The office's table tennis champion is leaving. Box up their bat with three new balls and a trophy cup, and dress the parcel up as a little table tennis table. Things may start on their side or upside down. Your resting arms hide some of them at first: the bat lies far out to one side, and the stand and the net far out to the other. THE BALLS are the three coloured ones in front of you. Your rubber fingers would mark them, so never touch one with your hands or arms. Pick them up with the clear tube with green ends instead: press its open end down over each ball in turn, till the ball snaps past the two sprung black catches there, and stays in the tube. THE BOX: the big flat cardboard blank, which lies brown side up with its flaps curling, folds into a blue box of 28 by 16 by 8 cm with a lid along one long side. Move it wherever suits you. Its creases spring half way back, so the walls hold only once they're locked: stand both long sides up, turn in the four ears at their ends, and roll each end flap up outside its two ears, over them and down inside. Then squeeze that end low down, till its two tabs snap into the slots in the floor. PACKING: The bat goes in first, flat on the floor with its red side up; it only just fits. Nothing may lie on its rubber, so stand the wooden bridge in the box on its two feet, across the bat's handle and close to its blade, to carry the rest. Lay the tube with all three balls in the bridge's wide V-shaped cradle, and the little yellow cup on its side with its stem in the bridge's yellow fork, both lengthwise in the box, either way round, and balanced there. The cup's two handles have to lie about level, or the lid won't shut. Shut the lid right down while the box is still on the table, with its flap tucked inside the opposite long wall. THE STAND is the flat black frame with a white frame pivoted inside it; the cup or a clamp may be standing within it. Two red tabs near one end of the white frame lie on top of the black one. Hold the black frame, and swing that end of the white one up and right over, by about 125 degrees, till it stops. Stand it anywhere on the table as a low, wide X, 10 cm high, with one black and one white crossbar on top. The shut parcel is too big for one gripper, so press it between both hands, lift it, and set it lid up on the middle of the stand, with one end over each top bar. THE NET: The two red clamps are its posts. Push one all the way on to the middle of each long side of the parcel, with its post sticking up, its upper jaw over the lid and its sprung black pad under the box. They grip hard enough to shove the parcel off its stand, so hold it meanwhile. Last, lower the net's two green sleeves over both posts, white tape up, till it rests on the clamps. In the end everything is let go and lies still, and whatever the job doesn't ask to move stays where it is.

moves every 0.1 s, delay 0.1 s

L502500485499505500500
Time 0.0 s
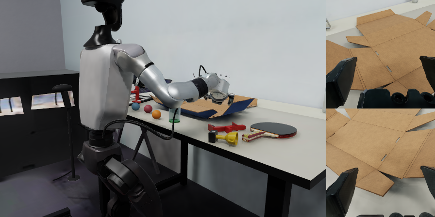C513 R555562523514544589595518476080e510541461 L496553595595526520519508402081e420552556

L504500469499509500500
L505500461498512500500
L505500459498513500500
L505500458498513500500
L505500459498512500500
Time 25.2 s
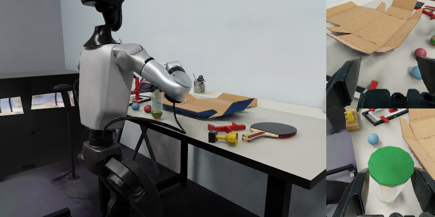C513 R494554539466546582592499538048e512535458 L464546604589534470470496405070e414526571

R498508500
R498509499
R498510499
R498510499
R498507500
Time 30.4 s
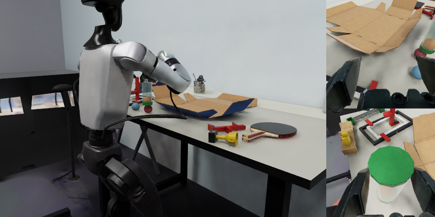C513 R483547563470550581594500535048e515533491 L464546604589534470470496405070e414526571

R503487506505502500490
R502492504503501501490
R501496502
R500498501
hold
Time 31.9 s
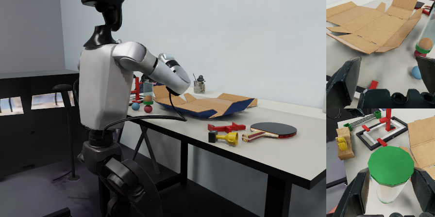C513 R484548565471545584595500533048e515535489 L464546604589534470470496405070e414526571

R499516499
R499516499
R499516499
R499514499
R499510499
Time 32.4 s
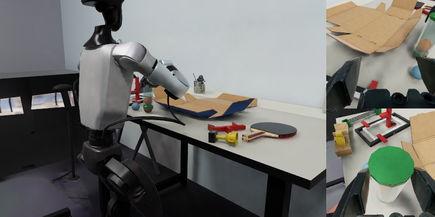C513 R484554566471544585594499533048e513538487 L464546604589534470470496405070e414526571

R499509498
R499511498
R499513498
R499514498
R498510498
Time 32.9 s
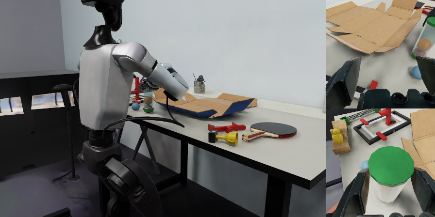C513 R484557566471545585595499533048e513539487 L464546604589534470470496405070e414526571

R498506498
R498503498
R498503498
R498503498
R498503498
R498502498
R499501499
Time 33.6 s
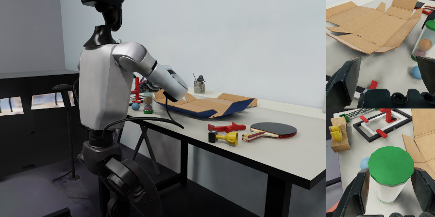C513 R484558566471545585595499533048e513539487 L464546604589534470470496405070e414526571

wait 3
R499484499
R499467499
R497453503
R493450506
R484461513500497502490
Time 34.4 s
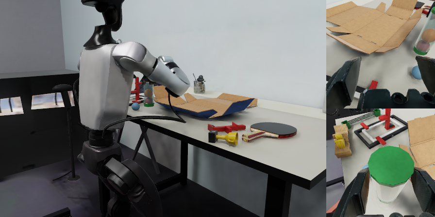C513 R482543567471545584594497534048e514534493 L464546604589534470470496405070e414526571

R480472519499496502490
R479481522499497502490
R487488516
R489501511498499501490
R489510508499498500490
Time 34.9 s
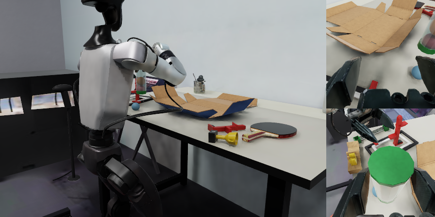C513 R475537573467545583593499538048e511529503 L464546604589534470470496405070e414526571

R488511508
R491508508501498500490
R493507507
R494506506
R494505505
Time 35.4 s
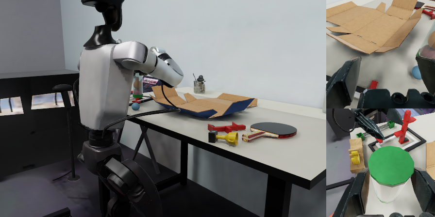C513 R470542576464546581591499541048e509530505 L464546604589534470470496405070e414526571

R495504505501499500490
R495503505
R496503505
R496501504
R499500503
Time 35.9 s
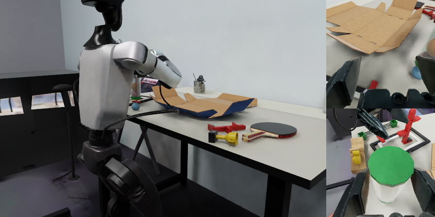C513 R468544577463546581591499542048e508531505 L464546604589534470470496405070e414526571

R500499502
R500498502
R500498502
R500498502
R500498502
R501498501
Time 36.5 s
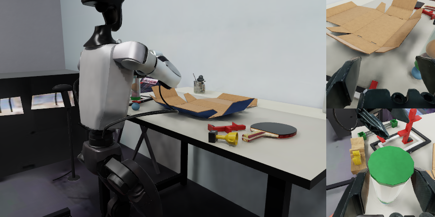C513 R468544577463545581591499542048e508532506 L464546604589534470470496405070e414526571

R501498501
hold
hold
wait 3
R499507500499499500490
R498513499
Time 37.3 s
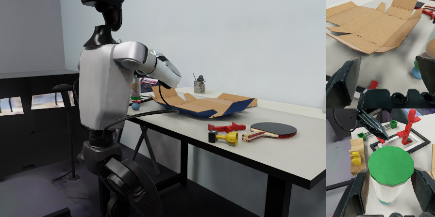C513 R468544577463545581591499542048e508532506 L464546604589534470470496405070e414526571

R498518499
R499519499
R499517499
R500517499
R500517499
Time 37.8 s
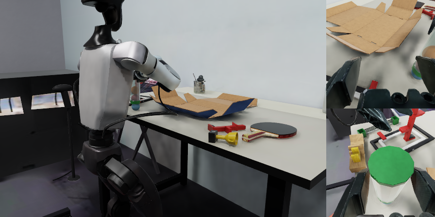C513 R467551577462545581590499543048e507535504 L464546604589534470470496405070e414526571

R500516499
R500514499
R500510499
R500509499
R500512498
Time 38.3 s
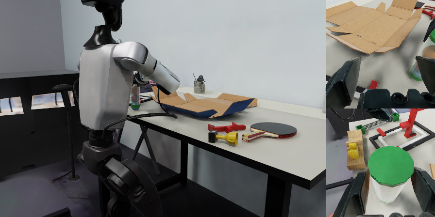C513 R468554578462544581590499543048e506537503 L464546604589534470470496405070e414526571

R500514498
R499514498
R499510498
R499506498
R499503498
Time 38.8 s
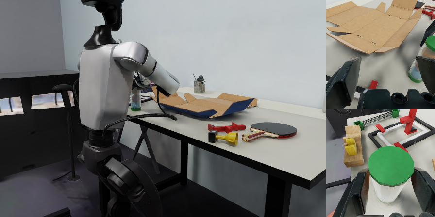C513 R468558578463545581591499542048e506538502 L464546604589534470470496405070e414526571

R499503498
R499503498
R499503498
R499502498
hold
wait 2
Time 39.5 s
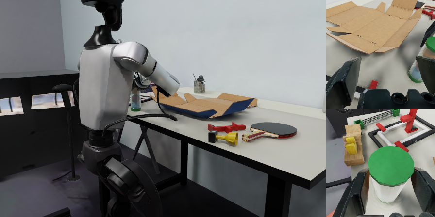C513 R468558577462546581590499543048e506537502 L464546604589534470470496405070e414526571

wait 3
R500483500
R500466500
R504456496499501501490
R507457491499503503490
R518473482499506504490
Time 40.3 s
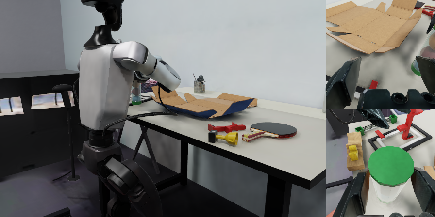C513 R469547576464546581591499541048e508535502 L464546604589534470470496405070e414526571

R527486477500509505490
R532494474501511504490
R518494482501506503490
R518493482501506503490
R523494479500508504490
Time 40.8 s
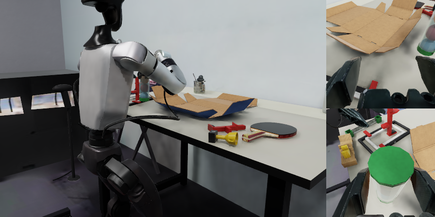C513 R482543566474545586596503527048e513536493 L464546604589534470470496405070e414526571

R532496474500511504490
R519494482501507503490
R519494482501507503490
R523494479501508503490
R531496474500511503490
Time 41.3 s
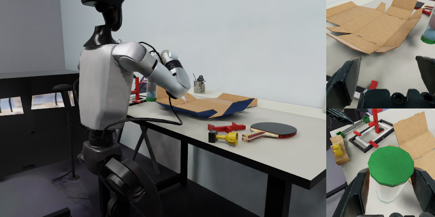C513 R492543557485544588599506514048e515537484 L464546604589534470470496405070e414526571

R520494483501507503490
R519493483501507503490
R524493480501509504490
R531494474500512503490
R520493483501508503490
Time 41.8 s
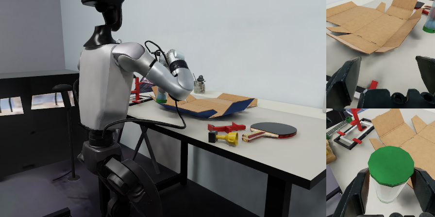C513 R505542546499545589600509497048e515536470 L464546604589534470470496405070e414526571

R520493482502507503490
R524494479501509503490
R532494473501512503490
R521492483502508502490
R521492482502508502490
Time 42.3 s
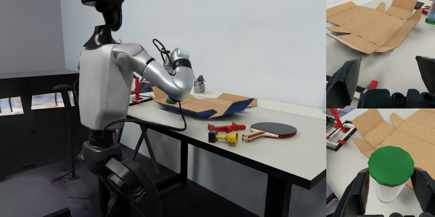C513 R515540537509544589598511484048e513533458 L464546604589534470470496405070e414526571

R524492478501509502490
R531493471500512502490e489485469
R523492481501509502490e493488479
R524491481502510502490
R525491478502510503490
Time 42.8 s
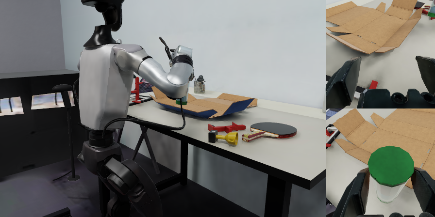C513 R525539527521545587595513471048e509530449 L464546604589534470470496405070e414526571

R532493470501513502490
R524493479501509501490
R524493478501510500490
R528494474500512500490e490490486
R533495467499514500490e489490484
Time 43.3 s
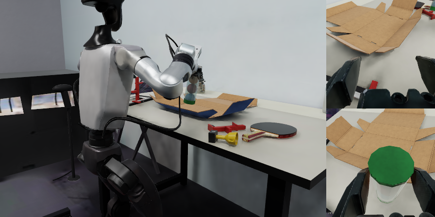C513 R534538516533546582589515457048e505529443 L464546604589534470470496405070e414526571

R526493477500510500490
R525491477501510499490
R526496471499512500490
R531496464499515500490
R523496474500511500490
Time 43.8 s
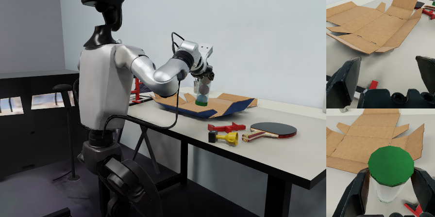C513 R545536505546546576581514443048e501527439 L464546604589534470470496405070e414526571

R522496473500511500490
R524498470499512500490
R529498463498515500490
R521498473499511500490
R520498471499511500490
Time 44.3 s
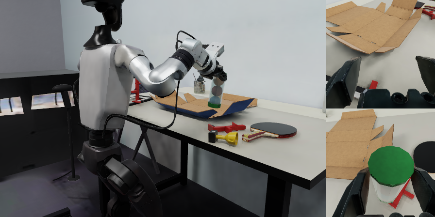C513 R553536494557547567571513431048e499526437 L464546604589534470470496405070e414526571

R521499468499512500490
R526500460498515500490
R519499471499511500490
R518501469499511499490
R518502466498512499490
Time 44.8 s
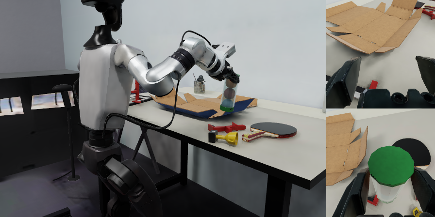C513 R560536483566548558561512421048e497526436 L464546604589534470470496405070e414526571

R522503458498515498490
R516500470499511498490
R515502469499512498490
R515504466498513498490
R518506458497516498490
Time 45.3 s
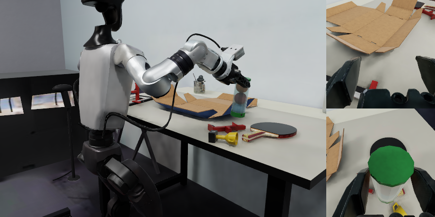C513 R567539469576549544545509411048e495527435 L464546604589534470470496405070e414526571

R513503470498511499490
R512505469498511498490
R511509465497512498490
R512511460496514498490
R509508471497510499490
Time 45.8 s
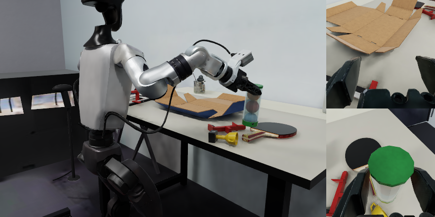C513 R572542454583548527529505404048e493528435 L464546604589534470470496405070e414526571

R505509476498509499490
R503510478498508499490
R502511478497508499490
R502508480497507499490
R502506484497505499490
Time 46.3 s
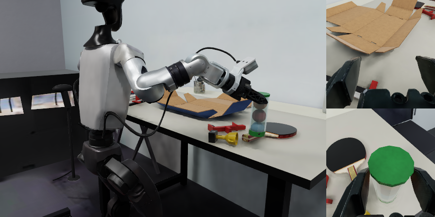C513 R573547446586547517518503402048e491530434 L464546604589534470470496405070e414526571

R502505486498505499490
R501504487498504499490
R501504488498504500490
R501503488497504499490
R501504489498504500490
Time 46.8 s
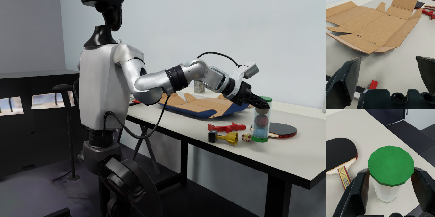C513 R573549443587547513514501401048e490532435 L464546604589534470470496405070e414526571

R501502491498503499490
R501500494
R500499495
R500499496
R500499496
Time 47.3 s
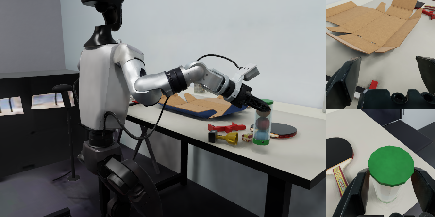C513 R573550441588546511512501401048e490532435 L464546604589534470470496405070e414526571

R500498496
R500499497
R500499498
R501498499
hold
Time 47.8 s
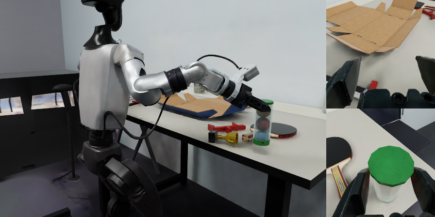C513 R573550441588546510511500401048e490532434 L464546604589534470470496405070e414526571

hold
hold
hold
R501511499 L508503504495494499500
R501522497 L516506508491487498500
R501525498 L523508510487483497500
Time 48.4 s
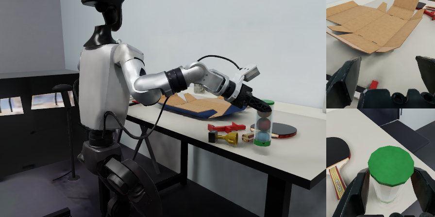C513 R574552439588546509510499401048e490532435 L465547605591533474476491403070e414527571

R501521499 L525507510486483496500
R501513501 L523506508485482495500
R500509501 L519507506485482496500
R499506502501500500514 L517506504486482496500
R500504502 L517504503486482495500
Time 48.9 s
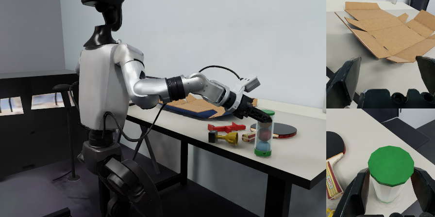C513 R574557439589546508510499400053e489535436 L475552608596526497505469405070e412531568

R500503502501500500528 L515504501486482495500
R499505502500499501518 L514503500486482496500
R498505502500500501510 L512503498486483496500
R498504501 L511503497486483496500
R499502501 L509504495486482496500
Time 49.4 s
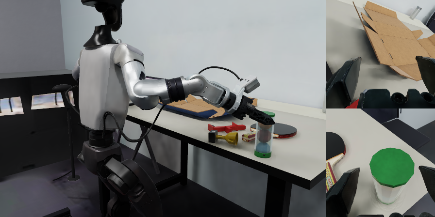C513 R574558439589545509510500400076e489535436 L479557608596525516527451417070e409536564

L507504494487482496500
L506504492487483496500
L504503491487483496500
L502504489486482496484
L500504488486482497484
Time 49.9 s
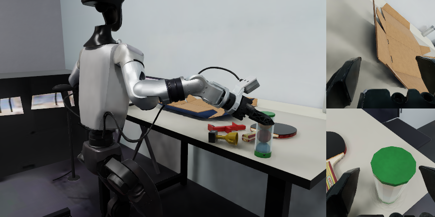C513 R574558439589545509510500401076e489535436 L481562603588529537547433442060e407544557

L499504486486483497477
L498504484486483497485
L496505481486483497491
L495505479486483498500
L495505478486486499500e506519472
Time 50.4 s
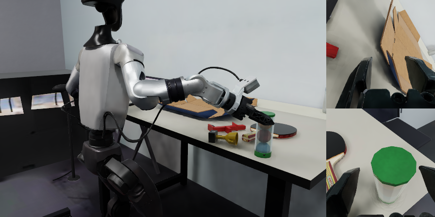C513 R574558439589545509510499401076e489535436 L479565596577538552557422472041e407551548

L496504479488489499500e508517474
L496502483491492499500
L496501488495494500500
L501499491495495501500
L505498492495497501500
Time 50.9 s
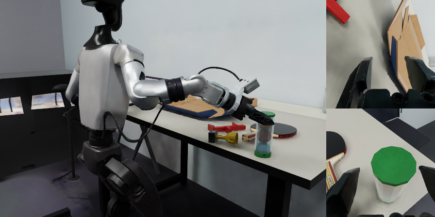C513 R574558439589545509510499401076e489535436 L477567590571544555559420489040e409555542

L508496492495498501500
L509496492494498501500
L510496492494498501500e517508499
L508497492495498500500e515508497
L505498494
